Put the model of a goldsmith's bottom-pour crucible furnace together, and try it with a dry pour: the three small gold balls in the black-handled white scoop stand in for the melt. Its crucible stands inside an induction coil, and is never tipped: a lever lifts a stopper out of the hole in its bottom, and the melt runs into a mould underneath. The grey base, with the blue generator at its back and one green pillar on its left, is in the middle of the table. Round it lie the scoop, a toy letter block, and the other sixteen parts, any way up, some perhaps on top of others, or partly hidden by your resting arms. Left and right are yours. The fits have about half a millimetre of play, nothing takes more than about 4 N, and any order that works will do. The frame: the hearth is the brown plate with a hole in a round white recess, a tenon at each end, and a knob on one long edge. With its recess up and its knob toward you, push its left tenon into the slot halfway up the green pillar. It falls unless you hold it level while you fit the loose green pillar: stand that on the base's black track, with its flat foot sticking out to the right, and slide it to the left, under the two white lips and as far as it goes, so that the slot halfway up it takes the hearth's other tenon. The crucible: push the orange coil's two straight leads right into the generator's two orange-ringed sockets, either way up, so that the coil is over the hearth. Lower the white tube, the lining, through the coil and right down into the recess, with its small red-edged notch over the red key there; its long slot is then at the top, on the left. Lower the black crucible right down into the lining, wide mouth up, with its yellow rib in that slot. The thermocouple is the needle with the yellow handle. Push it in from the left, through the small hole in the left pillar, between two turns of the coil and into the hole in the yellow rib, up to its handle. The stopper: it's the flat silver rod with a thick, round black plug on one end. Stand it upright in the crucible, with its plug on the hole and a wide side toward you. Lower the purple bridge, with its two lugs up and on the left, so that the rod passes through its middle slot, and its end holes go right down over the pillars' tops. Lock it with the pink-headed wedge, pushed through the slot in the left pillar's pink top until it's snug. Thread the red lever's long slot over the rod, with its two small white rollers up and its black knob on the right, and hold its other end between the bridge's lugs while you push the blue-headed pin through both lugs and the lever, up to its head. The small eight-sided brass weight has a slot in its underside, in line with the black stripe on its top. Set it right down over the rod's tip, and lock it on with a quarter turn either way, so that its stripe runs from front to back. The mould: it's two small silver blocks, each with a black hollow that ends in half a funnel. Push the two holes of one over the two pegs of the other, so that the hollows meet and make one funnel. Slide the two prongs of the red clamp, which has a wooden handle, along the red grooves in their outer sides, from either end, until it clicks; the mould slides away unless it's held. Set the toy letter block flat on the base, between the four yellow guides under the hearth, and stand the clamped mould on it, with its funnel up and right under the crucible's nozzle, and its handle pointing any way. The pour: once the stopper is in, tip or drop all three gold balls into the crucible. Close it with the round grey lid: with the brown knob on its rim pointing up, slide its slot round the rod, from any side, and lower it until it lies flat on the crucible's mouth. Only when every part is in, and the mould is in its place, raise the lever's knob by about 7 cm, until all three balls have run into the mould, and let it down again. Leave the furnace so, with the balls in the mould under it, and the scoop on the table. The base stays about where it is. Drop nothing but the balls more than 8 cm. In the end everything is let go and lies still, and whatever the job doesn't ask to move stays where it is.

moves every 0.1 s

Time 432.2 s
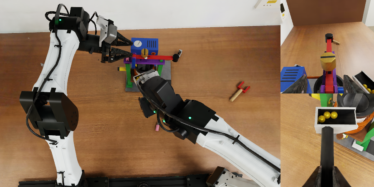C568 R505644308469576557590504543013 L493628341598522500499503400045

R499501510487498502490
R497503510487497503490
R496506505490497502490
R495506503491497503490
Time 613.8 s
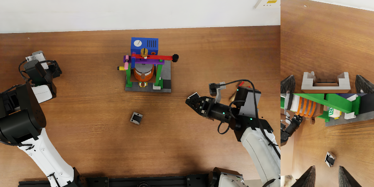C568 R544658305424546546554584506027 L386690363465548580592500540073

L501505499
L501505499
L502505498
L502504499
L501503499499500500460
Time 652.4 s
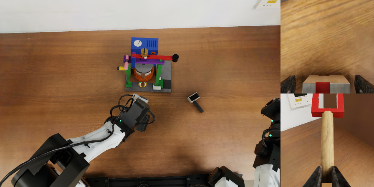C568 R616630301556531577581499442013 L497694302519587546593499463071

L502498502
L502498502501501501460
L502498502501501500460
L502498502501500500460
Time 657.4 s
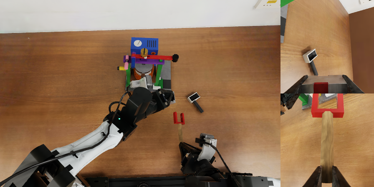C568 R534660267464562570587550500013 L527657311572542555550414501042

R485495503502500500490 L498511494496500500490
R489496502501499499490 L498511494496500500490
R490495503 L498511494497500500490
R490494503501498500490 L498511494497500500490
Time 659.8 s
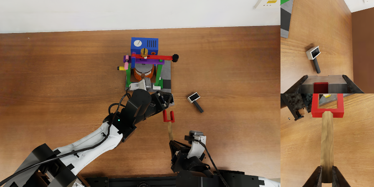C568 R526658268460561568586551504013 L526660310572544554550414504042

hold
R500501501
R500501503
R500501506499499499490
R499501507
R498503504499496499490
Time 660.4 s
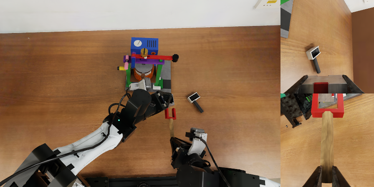C568 R527657271462561570586551502013 L526660310572544554550414504042

R497503502499495499490
R497504501499495499490
R498505499498496499490
R498505498498496499490
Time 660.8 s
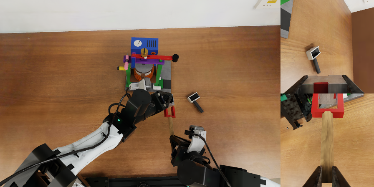C568 R527657272462562569586550503013 L526660310572544554550414504042

R498504497498497500490
R498504497499497500490
R498504497
R498504497
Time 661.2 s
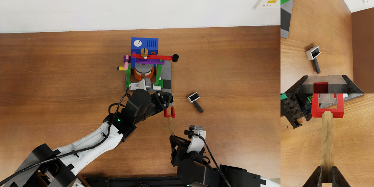C568 R527657272461562568587550504013 L526660310572544554550414504042

R498504498
R499504498
R501505499
R502505499
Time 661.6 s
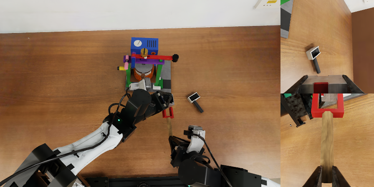C568 R526657271459562567586551505013 L526660310572544554550414504042

R502505500
R501504500
R501503500
hold
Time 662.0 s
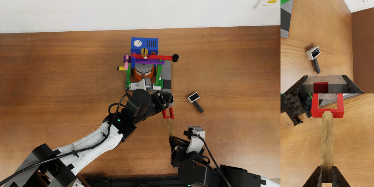C568 R526658271460562567586550505013 L526660310572544554550414504042

hold
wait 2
R500500503
R500500506
R501500507
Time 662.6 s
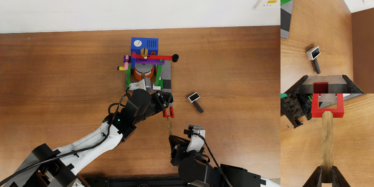C568 R526658272460562568586551504013 L526660310571544554550414504042

R501501506
R501501505
R501500503
R501500502
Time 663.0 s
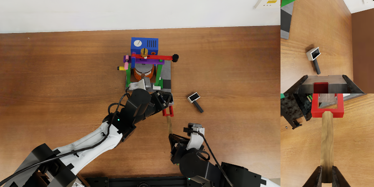C568 R526658273459562567586551505013 L526660311571544555550413504042

hold
hold
R501500503 L501501499
R500500504
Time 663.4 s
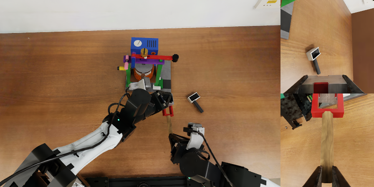C568 R526658274459562567586551505013 L526660311571544555550413504042

R500499506 L501501498
R500499509 L501502498499501501490
R501499510 L501502497
R501499510502500498490 L501502497
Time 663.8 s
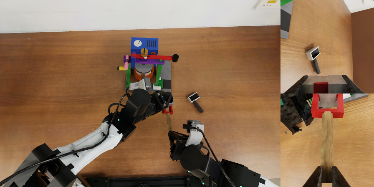C568 R526658276459562566586551505013 L526660311571544555550414504042

R501499507 L501502498
R501498507 L502502496499502500490
R501497508 L502502495498503500490
R501497508 L502502495498502500490
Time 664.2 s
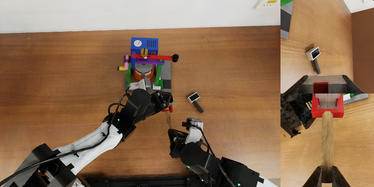C568 R526658278460563567586550505013 L526660310572544554550414504042

R501497506 L502502496
R501496504 L501501498
R501496503 L501501498
R501496503 L501501498
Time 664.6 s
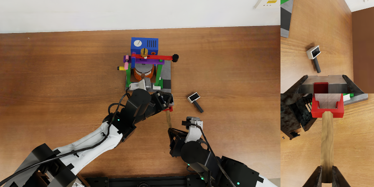C568 R526658278460563567587550505013 L526660310572544554550414504042

R501496503 L501501498
R501496503
R500496503
R500496503
R500496502
R500496502
R500496502
R500496502
R500496502
R500496502
R500496502
R500496503502501501490
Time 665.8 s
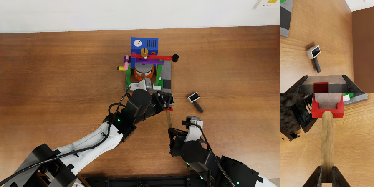C568 R526658279460563567587549505013 L526660310572544553550414504042

R500496505 L501501498499501500490
R500495507 L501501497
R500495508 L502503497
R500495508502501501490 L502503496499502501490
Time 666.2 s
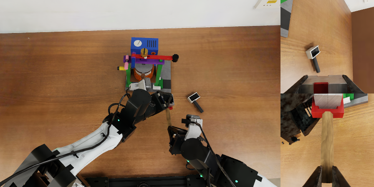C568 R526658280460562567587550505013 L526660310572544554550413504042

R500495508 L502504495499503501490
R501494508 L503504495499503500490
R501494508 L503504494498503500490
R501494507503502501490 L504504492498504500490
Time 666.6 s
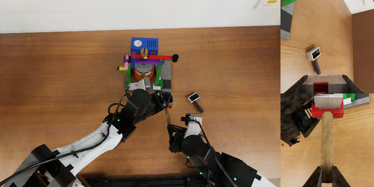C568 R525658282459562567586550506013 L525660310571544555550414505042

R502494506503502501490 L505504492498505500490
R502494506503503501490 L506504491498505500490
R502494506502503501490 L506503491498505500490
R502494506502503501490 L506504491498505500490
R502494505502503501490 L506503491498505500490
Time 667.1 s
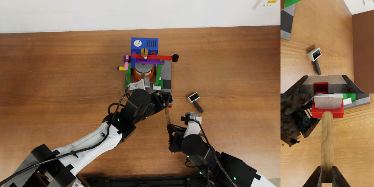C568 R525658282459562567586550506013 L525660311570545556551414505042

R502494505503503501490 L506503491498505500490
R503494505503503501490 L506503491498506500490
R503494505503503501490 L506503491498506500490
R503494505502503501490 L507503491498506499490
R503494505502503501490 L506503491498506499490
R502494505503503501490 L506503490498506500490
R502494505503503501490 L507503490498506500490
R503494505502503501490 L507503491498506500490
R502497503501502500490 L505502493499504500490
R501499501500501500490 L503502495499503500490
R501500501500500500490 L502501497
L501500499499501500490
L499499501500500500490
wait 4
L500499500500500500514
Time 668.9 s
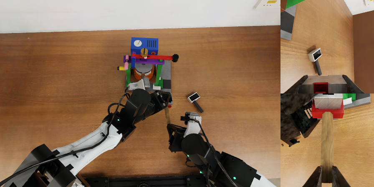C568 R525658282459562566586550507013 L525660311570545556551414506042

L500499500500500500514
L500499500500501500513
R498502497 L499498504
R497502496 L498499505
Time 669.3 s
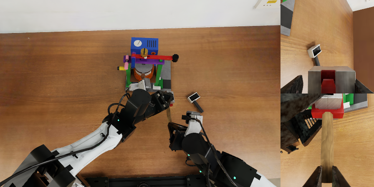C568 R526658283461561568587550505013 L526660309572545553551414506055

R497502496 L497499506502497500500
R497502496 L494497504502497501500
R497502496 L491496502501497501500
R498502496 L482490494
R498502497 L475485487
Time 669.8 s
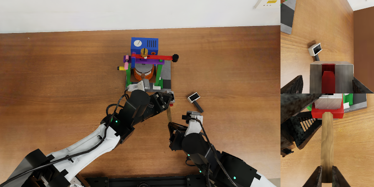C568 R526658283461561569587549505013 L524659307571546553551414506055

R498502497 L470480484505498501500
R497502497 L468478486507499503500
R497502497 L473477491512500507500
R498501497 L479476496517500511500
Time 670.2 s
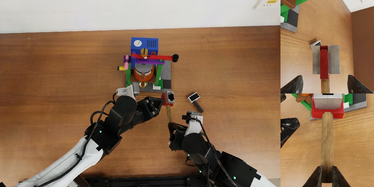C568 R526658283461562569587550505013 L515651301570545555553415501055

R496504500500498498490 L482477500521500514500
R493506503501497496490 L480478503522498517500
R489513509503495490490 L479476504523498518500
R487520514504493484490 L479472504524498519500
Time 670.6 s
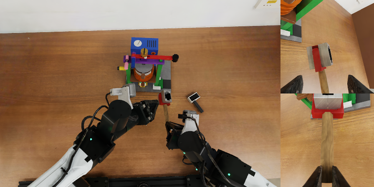C568 R523660285461563568588546507013 L509646299565545561565426486055

R488527516506491478490 L478468505525497519500
R491530517507490475490 L478464504526497519500
R493531516507489475490 L477461505526497518500
R496533515507489474490 L476460504526496519500
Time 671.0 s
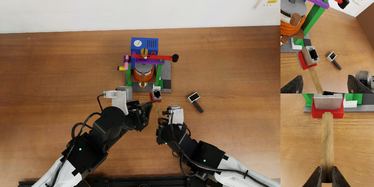C568 R518669290468567567595527518013 L503639297557543570577443472055

R499533512506490475490 L474461503525496520500
R501533510506491476490 L473461501524496521500
R504525507505493481490 L471462500524495521500
R506519504504495485490 L470462499523495521500
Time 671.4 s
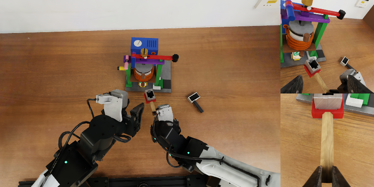C568 R516677294475569567596508527013 L495632294549539578586466463055

R506511506503497490490 L469465499522495521500
R505508509502499493490 L471467499520494519500
R505506509501500495490 L477471500516495516500
R503503514501500497490 L482477502512495512500
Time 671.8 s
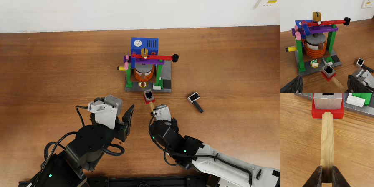C568 R516680295477570567595502530013 L488626292542535584591488460055

R500499518 L486480503509495509500
R498498518 L489483502507496506500
R496497515 L491482502507496504500
R496498514 L492482503506497503500
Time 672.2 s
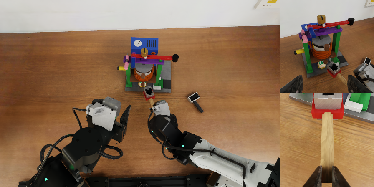C568 R516680298478570568596501530013 L486625292539534586592495461055

R497498511 L493484503505497502500
R498498511 L494485503505497501500
R498498512 L494486504504496501500
R498498514 L495487504504496500500
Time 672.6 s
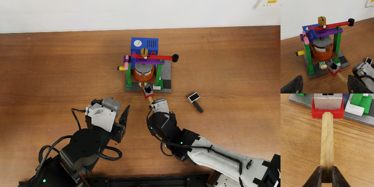C568 R515680301478570568595501530013 L485624291538533586592498460055

R498498511 L495487504503496500500
R499498508 L496488504503497500500
R499497506 L497489503503498500500
R500498506 L498493502
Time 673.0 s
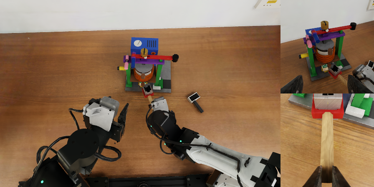C568 R514680302478570568595501530013 L484621292536531588593499462055

R500498506 L499496501
R500498504 L499497501
R499499502
hold
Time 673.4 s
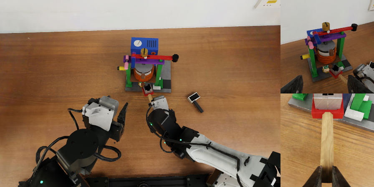C568 R514680303478570568595501530013 L484621292536530588593499463055

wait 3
R500500502
R499500503
R498500507501501500490
R497500509
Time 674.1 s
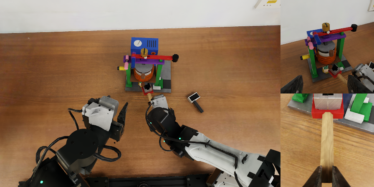C568 R514680305478569569595501530013 L484621292536530588593499463055

R497500511
R498500512
R497499512
R496500511
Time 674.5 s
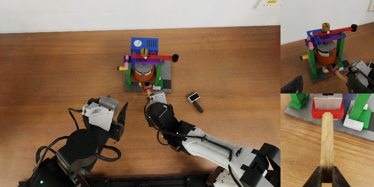C568 R513680309479569569596501529013 L484620292536530588593499463055

R495500511
R495500511
R496500511
R496500510
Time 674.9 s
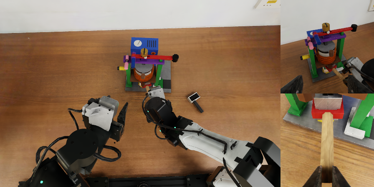C568 R512680313479569569596501529013 L484620292536530588593499463055

R497501506
R497501505
R497501506
R497500507
